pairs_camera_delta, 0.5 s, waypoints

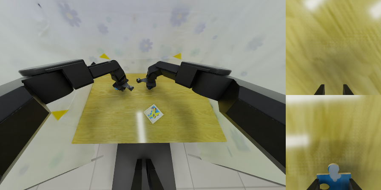R 55 -64 665, -5 50 87, -6 -87 49, 27. L -158 -43 636, -3 49 87, -52 74 -44, 17. Base. Camera 596, 1 -49 -87

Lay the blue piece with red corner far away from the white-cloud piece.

R: position x=+98 y=-33 z=+28 rotation rx=+1.4 ry=-15.5 rz=-26.7 grip=-5 | L: position x=+103 y=+36 z=-26 rotation rx=+0.3 ry=+2.3 rz=+2.7 grip=+1 | base forward=+0 left=+0 turn_left=+0.0
